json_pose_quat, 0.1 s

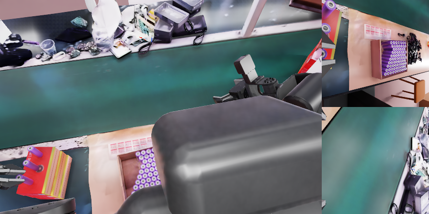R 433 -227 153, 61 36 -71, 51 -86 -1, 107. L 223 441 216, 0 -71 -70, -100 0 0, 18. Camera 16 78 852, 48 -9 -87, -18 -98 0
{"right": {"position": [0.433, -0.227, 0.153], "rotation": [0.103, -0.892, -0.241, -0.368], "gripper": 0.107}, "left": {"position": [0.223, 0.441, 0.216], "rotation": [0.273, 0.654, -0.651, 0.271], "gripper": 0.018}}

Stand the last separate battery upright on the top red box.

{"right": {"rotation": [0.102, -0.892, -0.242, -0.368]}, "left": {"position": [0.223, 0.440, 0.211], "rotation": [0.274, 0.654, -0.650, 0.272], "gripper": 0.011}}
